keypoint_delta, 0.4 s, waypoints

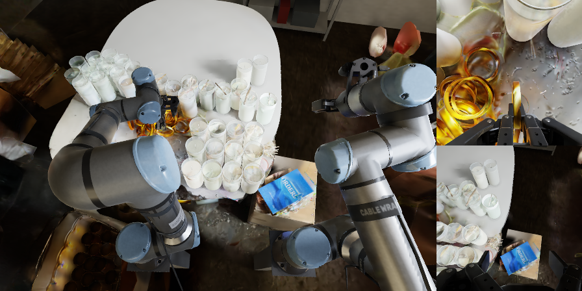R 337 582 448, 0 87 49, 100 1 -3, 88. L -263 892 599, 2 100 -1, 5 -1 -100, 12. Camera 1011, -1 87 49, 100 2 0

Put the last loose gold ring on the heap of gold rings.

L500501514496501514495501490
